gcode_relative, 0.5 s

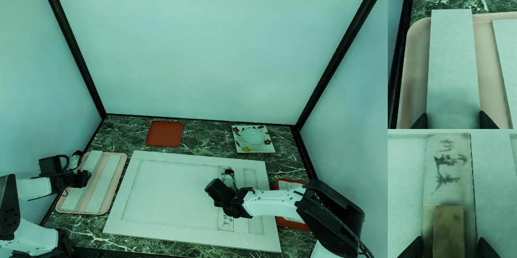R 281 -145 32, 63 -3 -77, -4 -100 0, 56. L 314 489 35, 67 1 -74, -1 -100 -2, 53. Camera -111 -31 817, 69 5 -72, 8 -100 1

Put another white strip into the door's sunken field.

T1 G91 G1 X0.0 Y0.0 Z0.0 A0.0 B0.0 C0.0 S55.6
T2 G91 G1 X0.5 Y-16.9 Z46.4 A1.1 B-1.6 C0.6 S48.0
